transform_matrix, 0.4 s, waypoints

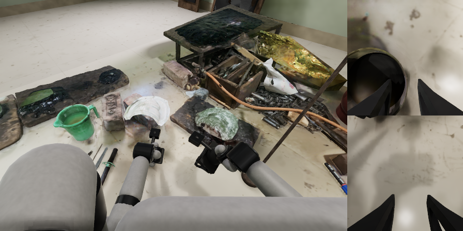R 400 -39 133, 29 41 -86, 81 -58 0, 39. L 482 152 38, 48 -6 -87, -16 -99 -2, 31. Base. Camera 62 61 741, 69 1 -72, 1 -100 0
right matrix: 0.503 0.814 0.291 0.400 0.702 -0.581 0.412 -0.039 0.505 -0.003 -0.863 0.133; gripper: 0.039
left matrix: 0.861 -0.164 0.481 0.482 -0.153 -0.986 -0.063 0.152 0.485 -0.019 -0.874 0.038; gripper: 0.031
base: 0.000 0.000 0.000

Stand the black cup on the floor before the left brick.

right matrix: 0.503 0.814 0.290 0.399 0.702 -0.580 0.413 -0.039 0.505 -0.004 -0.863 0.133; gripper: 0.040
left matrix: 0.856 -0.168 0.489 0.484 -0.154 -0.986 -0.068 0.150 0.494 -0.017 -0.869 0.034; gripper: 0.000
